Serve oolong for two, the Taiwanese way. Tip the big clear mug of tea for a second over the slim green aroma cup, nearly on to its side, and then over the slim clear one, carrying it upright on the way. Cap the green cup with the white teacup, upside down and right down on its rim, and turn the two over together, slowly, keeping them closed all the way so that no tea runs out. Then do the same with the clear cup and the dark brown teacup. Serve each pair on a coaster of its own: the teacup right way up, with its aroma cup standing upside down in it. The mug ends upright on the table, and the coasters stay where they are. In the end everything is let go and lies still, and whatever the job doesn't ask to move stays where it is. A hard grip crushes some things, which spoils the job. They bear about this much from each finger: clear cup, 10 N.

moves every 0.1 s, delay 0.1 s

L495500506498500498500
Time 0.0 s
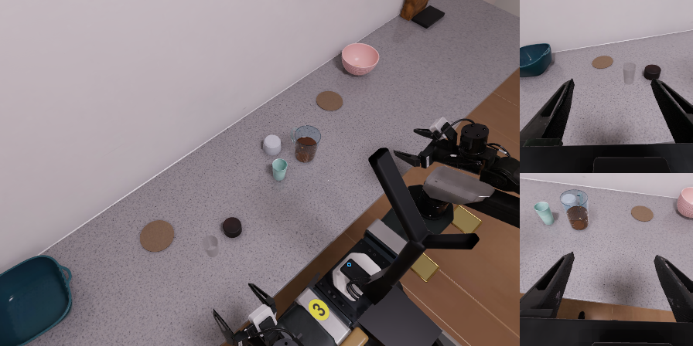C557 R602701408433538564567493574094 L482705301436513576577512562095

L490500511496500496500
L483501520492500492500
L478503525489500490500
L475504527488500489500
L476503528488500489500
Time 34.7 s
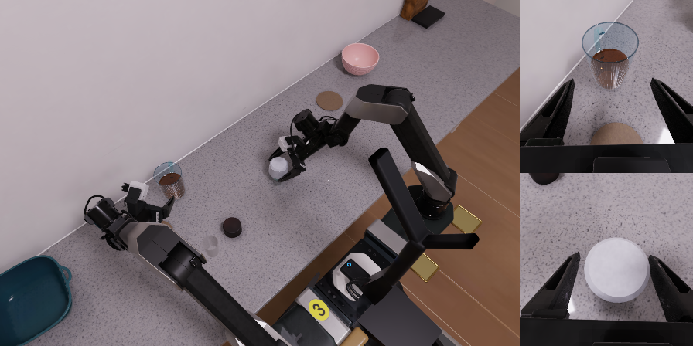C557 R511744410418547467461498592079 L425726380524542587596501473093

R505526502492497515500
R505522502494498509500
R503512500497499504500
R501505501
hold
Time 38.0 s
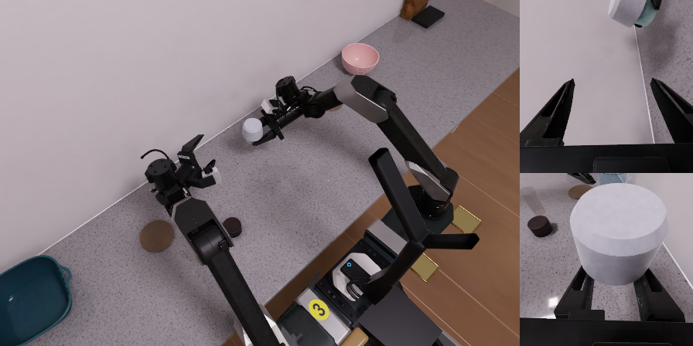C557 R492722427417535456453500588040 L470710410549504587513598488093

R500503500 L560522524520510517500
R500502500 L544516524511506509500
R500502500 L528509521503503502500
L512501513
L504499505
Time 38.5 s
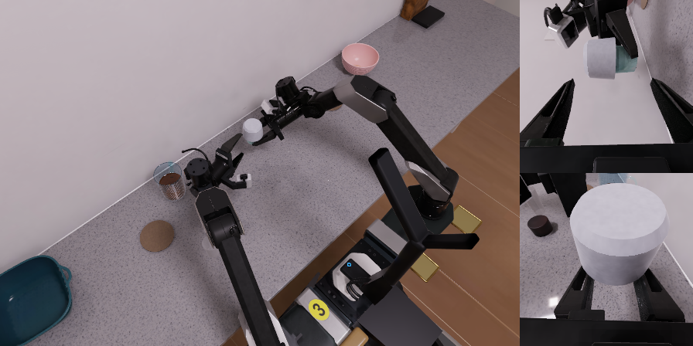C557 R492723427417535455453500588040 L486715418555498584501600501093

L502501501
L501503501
L501503501
L501502500
L501501500
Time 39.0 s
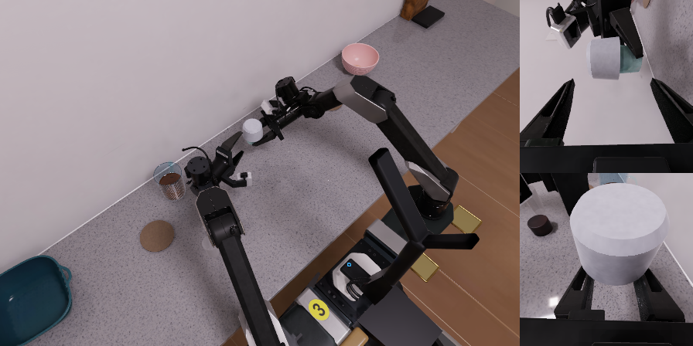C557 R492723427418535455452501588040 L485715418555498584501600501093

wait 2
L504501504
L507501507
L513501516
L518501523
L521500526
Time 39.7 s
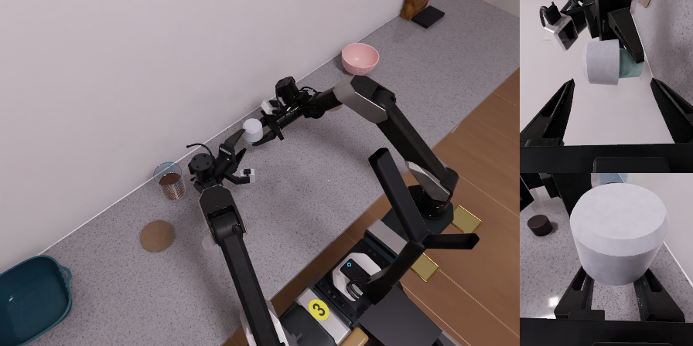C557 R492723427418535455452501588040 L489715424554499584501600501093

L520500526
L514499519
L510499513
L504500506
L501500502
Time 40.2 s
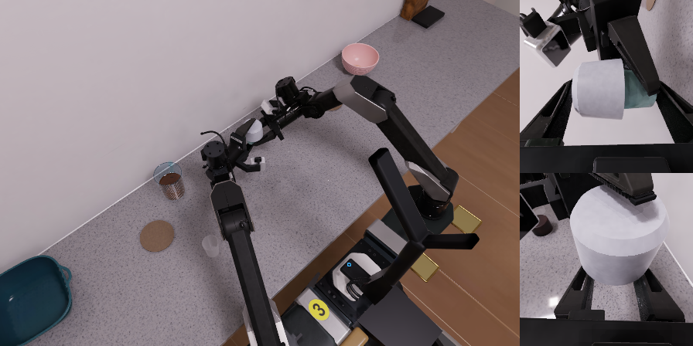C557 R492723427418535455453501588040 L495715432555499583501600501093

hold
hold
hold
L500500501500500501475
L500500501500500501475
L500499500500500500485
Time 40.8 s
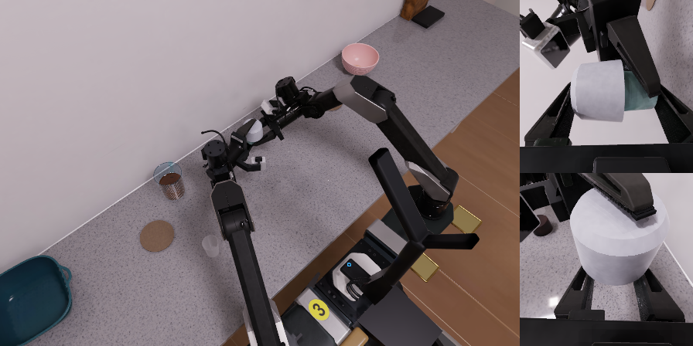C557 R492723427418535455452500588040 L495716432555499583500600501075

L501499500500500500494
L501500500500500500494
L501499500500500500494
R500500500500500500540 L500499500500500500504
R500500500500500500540
R507500504500500500534
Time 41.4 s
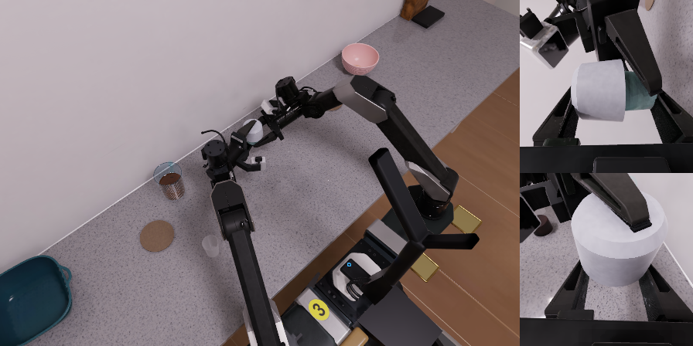C557 R492723427418535455452500588071 L495716432555499583501600500074

R513500507500500500515
R527501516500500500505
R537499521
R531493519504502491500 L500500500499500498500
R521488513508502484500 L500500500497500496500
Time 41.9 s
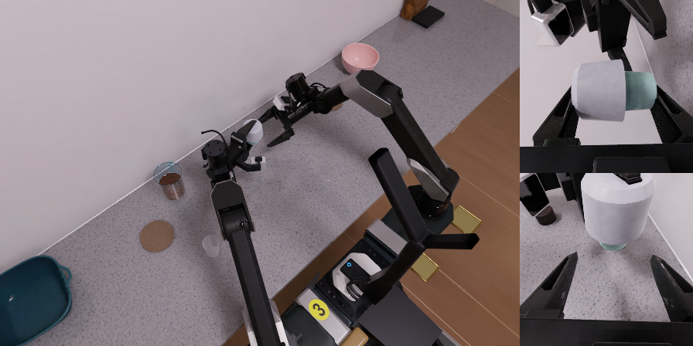C557 R506724435421543457453502588085 L495716432555499584502600499074

R509480505509500485500 L500500500494500491500
R503481502508499488500 L500500500491500486500
R500491500504499493500 L500499500489500483500
R499497499 L500499500488500481500
R500504499 L500500500487500481500
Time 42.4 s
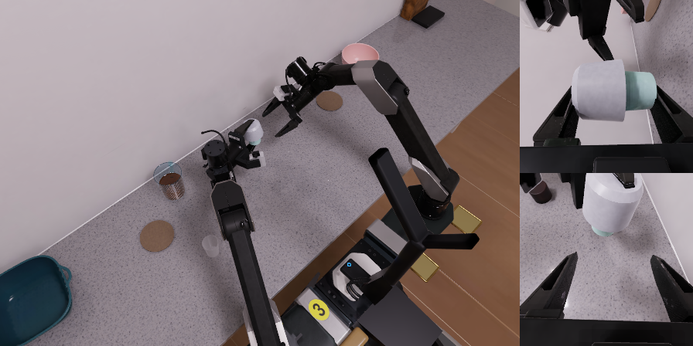C557 R507717436427556461452499588085 L495716432555500584530593481074

R500505499 L500500500487500481500
R500504499 L500499500487500480500
R500503499 L500498500488500480500
R500502499 L500498500488500481500
L500500500488500481500
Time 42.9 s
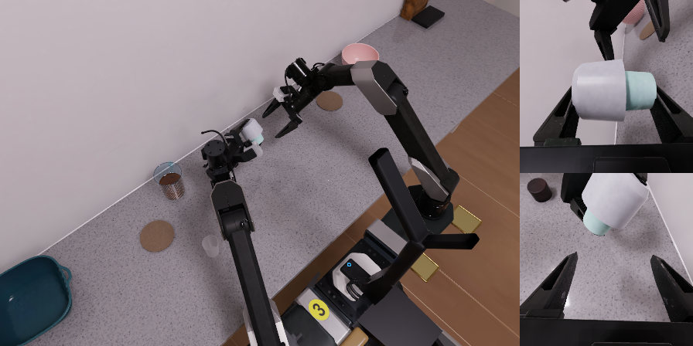C557 R507718436428557461452500588085 L495716432555500584560570461073

L500500500487500481500
L501500500487500481500
L501500500487500480500
L500499500488500480500
L500498500488500481500
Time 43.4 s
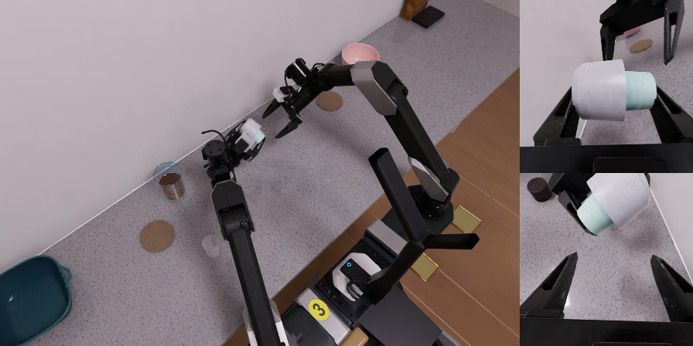C557 R507719436428557461452500588085 L495716432555500584579533448073

L500500500487500481500
L500500500487500481500
L500499500488500481500
L499499500488500480500
L499499500487500480500
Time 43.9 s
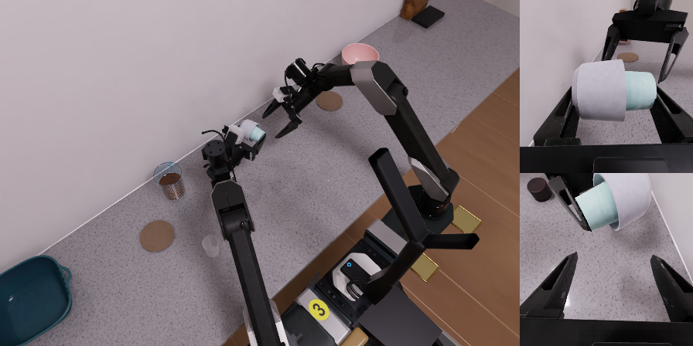C557 R507719436428557461452500588085 L495716432555501584583490446073

L500500500487500481500
L500500500487500481500
L499499500488500481500
L500499500488500480500
L500499500487500480500
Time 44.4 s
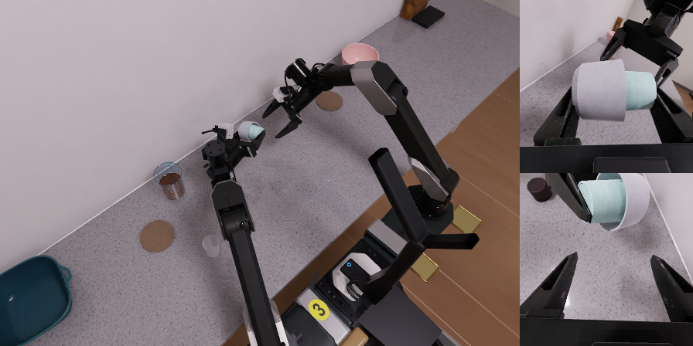C557 R507719436428557461452500588085 L495716432555501584572449453073

L500500500487500481500
L500500500487500481500
L499499500488500481500
L500499500487500481500
L500499500487500481500
